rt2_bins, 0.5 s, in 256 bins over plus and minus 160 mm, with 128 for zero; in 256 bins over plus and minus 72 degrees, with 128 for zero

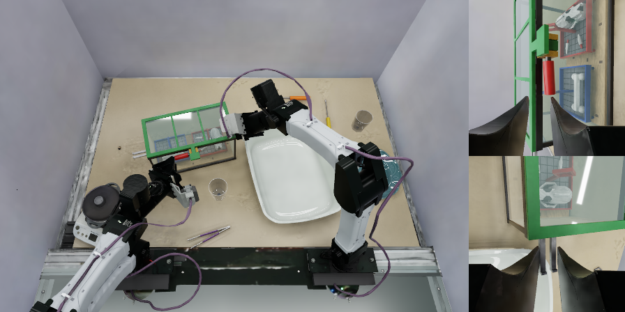R 383 -2 153, 18 68 -71, 87 23 43, 20. L 263 202 162, 80 -54 -25, -37 -11 -92, 25. Camera -150 22 976, 47 0 -88, -1 -100 0

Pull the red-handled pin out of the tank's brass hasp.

0 128 128 128 128 128 128 255 128 129 132 129 128 128 181
